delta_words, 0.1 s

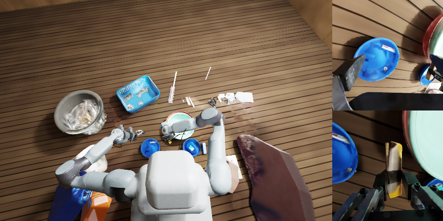R 4 1365 318, 1 100 0, 90 -1 43, 24. L -238 1311 331, 42 88 21, 76 -47 45, 101. Camera 1517, -1 92 40, 100 1 0

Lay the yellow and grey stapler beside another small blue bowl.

R left 18 down 22 near 27 cw 7 close 24 L right 0 open 1
